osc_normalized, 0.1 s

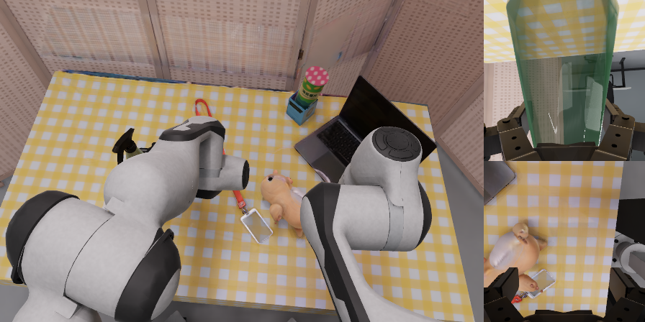R 326 -237 300, -3 0 -100, -100 -1 3, 85. L 497 279 170, 20 92 -34, -98 22 1, 62. Camera 57 -24 1094, 45 1 -89, 6 -100 1

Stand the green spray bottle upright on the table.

[0.000, 0.000, 0.000, 0.000, 0.000, 0.000, -1.00, 0.001, 0.000, -0.020, 0.000, 0.000, 0.000, 0.49]
